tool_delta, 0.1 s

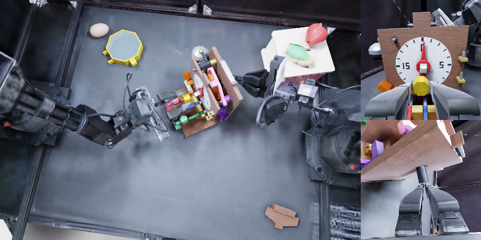R 147 577 252, -82 38 42, -8 -81 58, 0. L 3 593 198, 90 2 43, 43 5 -90, 22. Camera 718, -1 97 23, 100 1 0

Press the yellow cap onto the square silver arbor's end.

R499498500501499500500 L511504503500502499489
